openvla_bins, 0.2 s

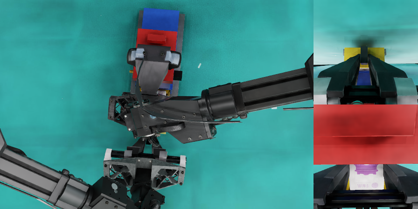R -10 7 773, 4 -8 100, 100 9 -3, 43. L -16 72 759, 7 -56 82, -100 -9 2, 10. Camera 800, -1 -19 -98

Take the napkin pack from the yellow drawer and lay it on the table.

127 130 125 128 128 128 108 128 128 128 128 128 128 0
